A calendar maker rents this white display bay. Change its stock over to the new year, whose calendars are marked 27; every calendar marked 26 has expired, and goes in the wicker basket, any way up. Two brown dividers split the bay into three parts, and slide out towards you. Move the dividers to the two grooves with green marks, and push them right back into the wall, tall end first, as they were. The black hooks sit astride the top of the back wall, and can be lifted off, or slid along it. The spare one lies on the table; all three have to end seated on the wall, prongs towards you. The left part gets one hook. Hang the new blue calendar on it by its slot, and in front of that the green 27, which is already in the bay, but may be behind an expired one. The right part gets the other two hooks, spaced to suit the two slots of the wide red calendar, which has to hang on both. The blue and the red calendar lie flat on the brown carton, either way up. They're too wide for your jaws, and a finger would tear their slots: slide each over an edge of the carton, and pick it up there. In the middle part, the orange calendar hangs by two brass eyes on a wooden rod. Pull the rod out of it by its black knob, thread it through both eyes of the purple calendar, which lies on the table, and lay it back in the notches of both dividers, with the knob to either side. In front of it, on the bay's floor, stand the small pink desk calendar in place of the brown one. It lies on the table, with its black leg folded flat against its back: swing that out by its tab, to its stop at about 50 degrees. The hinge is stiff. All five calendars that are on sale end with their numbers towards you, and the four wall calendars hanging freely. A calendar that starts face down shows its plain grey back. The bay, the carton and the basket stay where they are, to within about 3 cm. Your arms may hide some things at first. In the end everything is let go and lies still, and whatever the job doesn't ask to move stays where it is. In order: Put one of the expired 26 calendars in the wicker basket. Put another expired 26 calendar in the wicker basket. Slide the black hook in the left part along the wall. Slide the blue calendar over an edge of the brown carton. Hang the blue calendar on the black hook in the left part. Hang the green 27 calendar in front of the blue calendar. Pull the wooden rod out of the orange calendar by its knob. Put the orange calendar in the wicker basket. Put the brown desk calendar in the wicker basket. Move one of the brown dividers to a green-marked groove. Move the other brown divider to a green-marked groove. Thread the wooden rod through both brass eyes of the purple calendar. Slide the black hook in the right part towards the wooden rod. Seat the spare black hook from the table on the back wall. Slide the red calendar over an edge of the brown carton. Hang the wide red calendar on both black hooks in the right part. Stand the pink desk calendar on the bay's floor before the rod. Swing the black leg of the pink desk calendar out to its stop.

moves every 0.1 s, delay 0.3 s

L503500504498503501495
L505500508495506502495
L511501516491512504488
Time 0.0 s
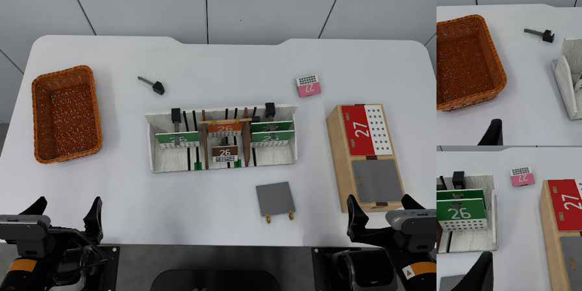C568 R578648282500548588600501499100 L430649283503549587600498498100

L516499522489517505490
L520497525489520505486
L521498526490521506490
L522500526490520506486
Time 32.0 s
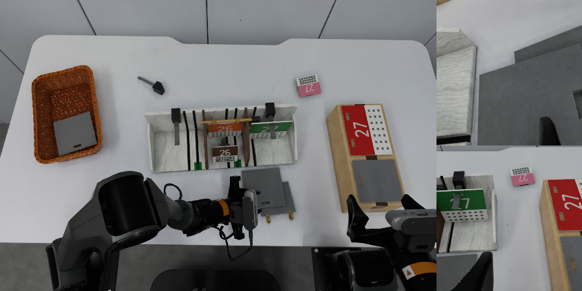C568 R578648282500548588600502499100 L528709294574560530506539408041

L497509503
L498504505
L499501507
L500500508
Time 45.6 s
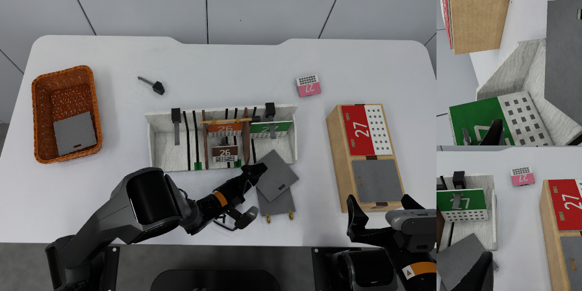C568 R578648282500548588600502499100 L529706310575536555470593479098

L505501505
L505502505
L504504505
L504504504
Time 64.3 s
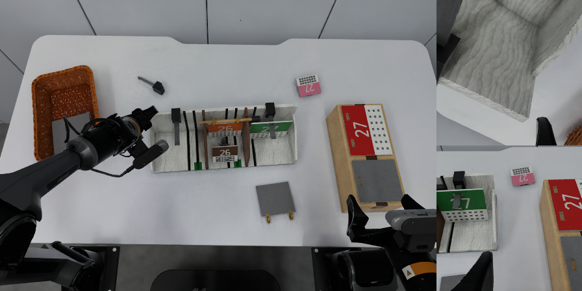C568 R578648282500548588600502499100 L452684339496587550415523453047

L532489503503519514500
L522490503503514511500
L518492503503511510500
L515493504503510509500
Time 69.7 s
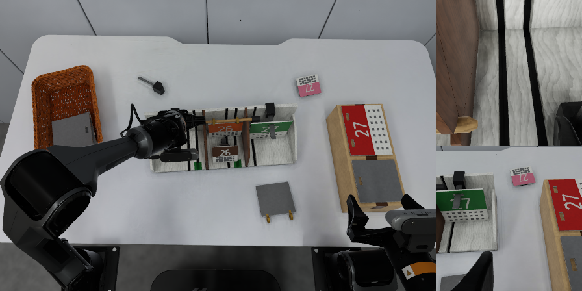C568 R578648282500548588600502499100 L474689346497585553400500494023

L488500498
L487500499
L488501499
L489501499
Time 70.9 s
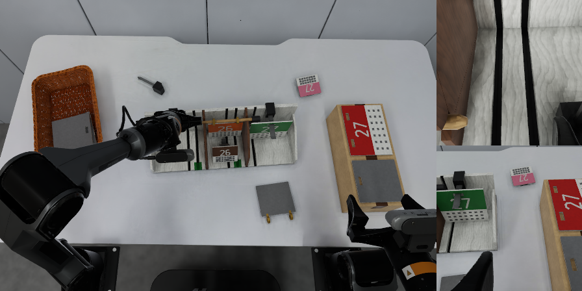C568 R578648282500548588600502499100 L470690346499585553400502495035

L499498499
hold
hold
L502500499
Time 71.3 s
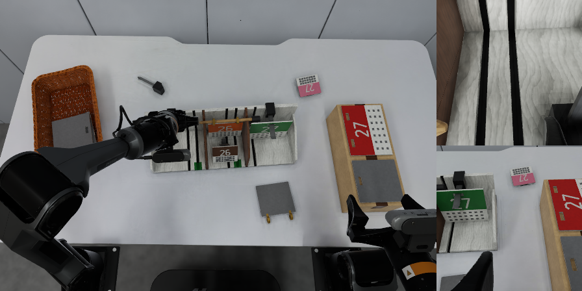C568 R578648282500548588600502499100 L469689346497585553400500495036

L502500499
hold
R503502503497503501500 L501494497
R505504505495506502500 L501489493
R510508509490511503493 L505480487500500499500
R515510513487515504493 L509474481500501497500
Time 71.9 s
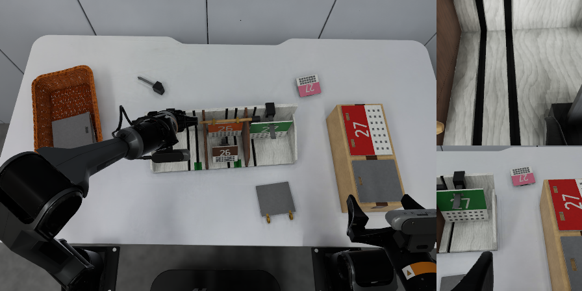C568 R578648282500548588600502499100 L469689345497585553400500494036

R516510514487516505491 L523476481501503493500
R517508513489516505494 L535481483502504489500
R516506511491514503500 L538487486503505488500
R516506510491514503494 L542492486502505485500
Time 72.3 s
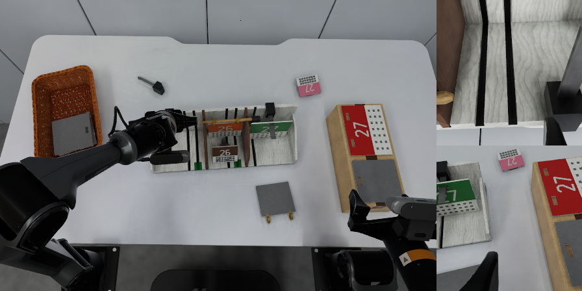C568 R581652285508560579599506485091 L470681341499584554400502494036

R516506510491514503494 L546495486502506482500
R514506510492513504500 L547496486501507482500
R514507510492512505494 L548499484500507481500
R513508510492513506495 L549501483499508481500
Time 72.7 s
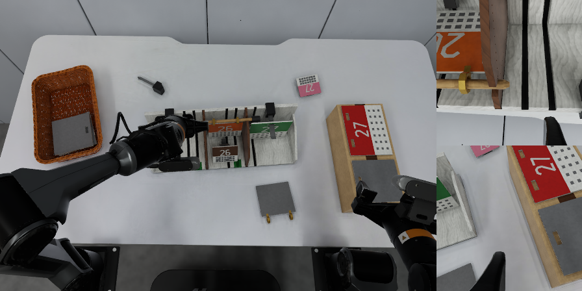C568 R586655288517570570595508469083 L481678336511582556401513500036

R513508509492512506500 L547502483499507481500
R514508508492513506494 L548505482498508482505
R515509508492513506494 L548508480496508482505
R514509508493513506500 L546509481496509484500
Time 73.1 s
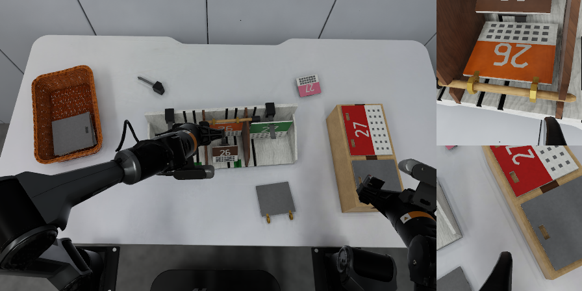C568 R590658290522577560589510455078 L494678331529579554405530507036

R515509508493513506495 L547509481495509483500
R515509508493514507495 L548510480494508483500
R515509508493514506500 L547510480494508483500
R515510508493514507494 L548509480494508483500
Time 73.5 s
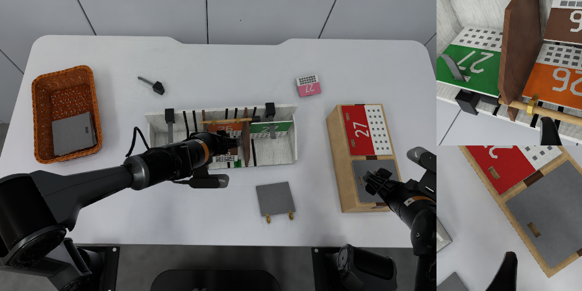C568 R594662292524584549581511442071 L506680326545575548412545513040

R516511508494514507494 L549508481493507482500
R517511507494513506500 L550506481493507482500
R516511507494513507494 L552504483493507482500
R515511507494514508494 L553502484493508482500
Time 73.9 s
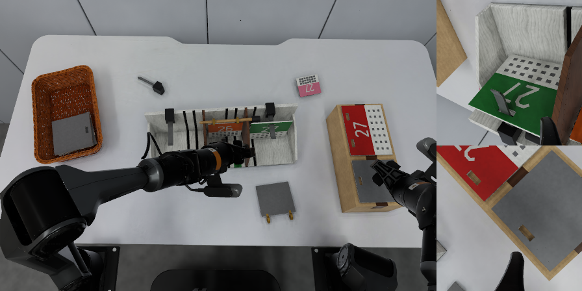C568 R598665294524590538570511429063 L518685320559571539420558516040

R515512507494514507500 L552502484493508482500
R516513507494514507494 L552503484492508481505
R517514508494515508495 L553503485492508481505
R516513507495514507500 L550502487492507482500
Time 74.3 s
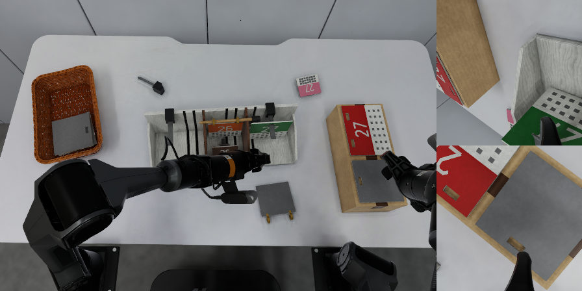C568 R603669296521594528558511419058 L532689315571564530431570515040

R517515507495516508500 L550501488492507481500
R518517507494517509500 L551501489491508479500
R516515507495514507500 L543499490492507482500
R517517507495515507500 L542499492492507480500
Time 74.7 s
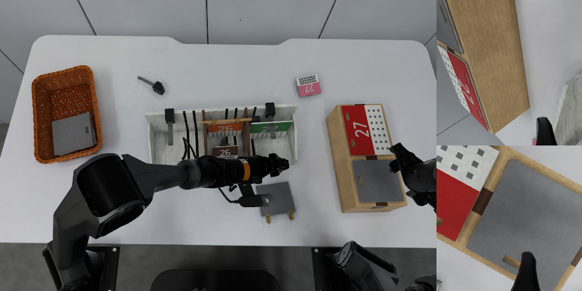C568 R608674298516597517544509411053 L545693312582554520443581512045

R519519507494517508500 L541498495491507480500
R516516506495514507500 L533496496492506482500
R515515505496513506500 L527494498493505484500
R513515504496512505500 L523493500494504485500
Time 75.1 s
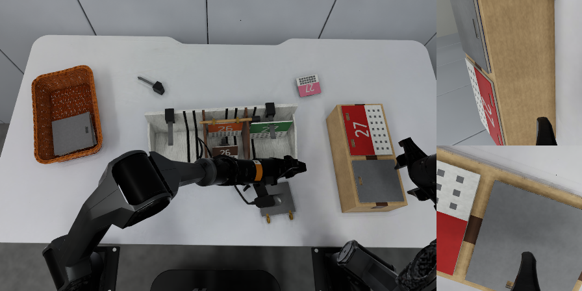C568 R614679300510599509527506404053 L558696311591540511459591507045

R513515503496512505500 L521493501495504486500
R511513503497511505500 L518493501495504488500
R508509502498508504500 L513492500496503490500
R506508501498506503500 L512492499497503492500
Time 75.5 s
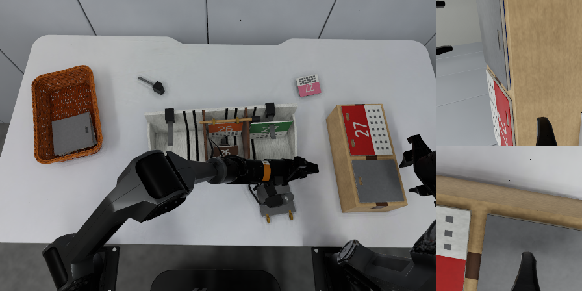C568 R618684302505600504514503401053 L565697310595530506470595503045

R505507501498505503500 L512491498498502494500
R506508500497505503500 L513492499498502494500
R506508500497505503500 L513492499498502495500
R505508500497505503500 L513494499498502496500
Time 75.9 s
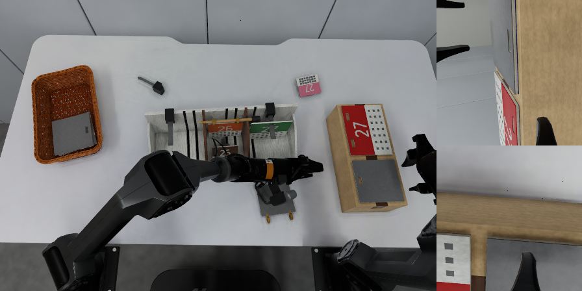C568 R621686303503600502507502400053 L568697311597525504475597501045

R503506499498504502500 L510495497498501496500
R502504498499503502500 L507496496499501497500
R501503498499502502500 L506497495499501497500
R500503498 L505496496499501497500
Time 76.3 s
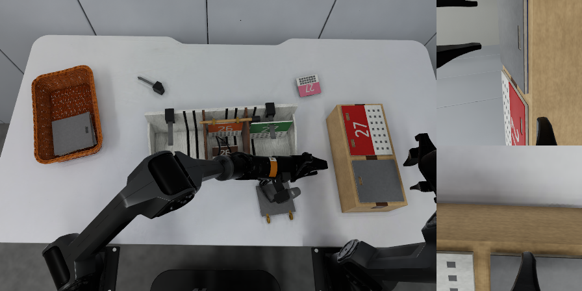C568 R622688304501600501503500400053 L570696312597523503477597500045

R500503498 L505496496499501497500
R500503498 L505495497499501497500
R500502498 L505495497499501497500
L504495498
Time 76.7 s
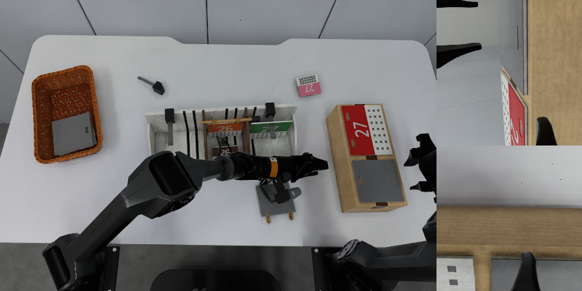C568 R623688304501600501502501400053 L571697312597523503477597500045

L502496498
L501497499
hold
hold
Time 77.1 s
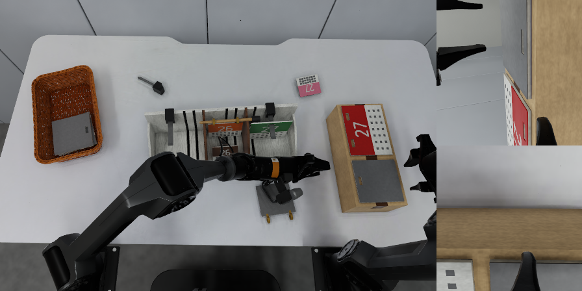C568 R623688303500600500501500400053 L572696311598521502479598500045

hold
hold
R499502500
R499505500
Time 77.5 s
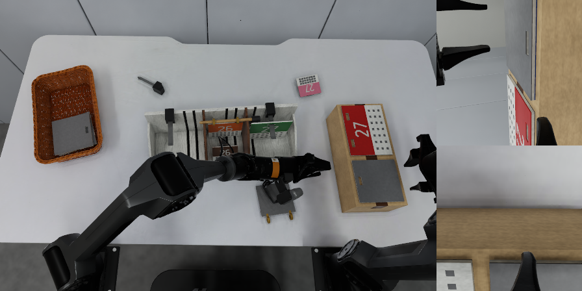C568 R623688303500600500501500400053 L572696311598520502480598499045

R500510501500501499500
R500515501
R499516501
R499516501
R499512501
R499509501
